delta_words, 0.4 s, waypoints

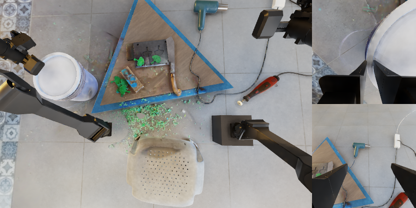R 331 391 288, -3 66 75, 100 1 2, 86. L -557 568 238, 0 100 -1, 83 0 -56, 10. Camera 797, -5 99 10, 100 5 0

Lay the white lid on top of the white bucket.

R right 0 tipaway 0 L down 16 tipaway 0 close 10
